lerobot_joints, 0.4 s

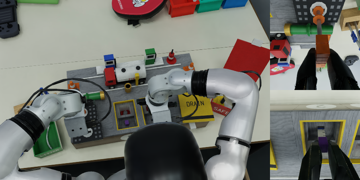R joints -98 -46 98 -7 1 -23 68, 245 -51 110, 0 0 -100, -3 100 0, 11. L joints -134 83 -130 -23 23 -32 -49, 285 174 185, 47 3 -88, -5 100 1, 13. Camera -55 55 849, 46 -7 -88, -14 -99 0
{"right_j1.pos": -98.0, "right_j2.pos": -46.0, "right_j3.pos": 97.7, "right_j4.pos": -6.8, "right_j5.pos": 0.6, "right_j6.pos": -23.5, "right_j7.pos": 67.9, "right_grip.pos": 14, "left_j1.pos": -133.8, "left_j2.pos": 83.4, "left_j3.pos": -129.5, "left_j4.pos": -23.3, "left_j5.pos": 23.4, "left_j6.pos": -31.6, "left_j7.pos": -49.2, "left_grip.pos": 16}

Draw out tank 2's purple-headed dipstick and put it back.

{"right_j1.pos": -97.8, "right_j2.pos": -45.6, "right_j3.pos": 97.7, "right_j4.pos": -6.5, "right_j5.pos": 0.3, "right_j6.pos": -23.5, "right_j7.pos": 67.8, "right_grip.pos": 2, "left_j1.pos": -133.8, "left_j2.pos": 83.4, "left_j3.pos": -129.5, "left_j4.pos": -23.3, "left_j5.pos": 23.4, "left_j6.pos": -31.6, "left_j7.pos": -49.2, "left_grip.pos": 0}
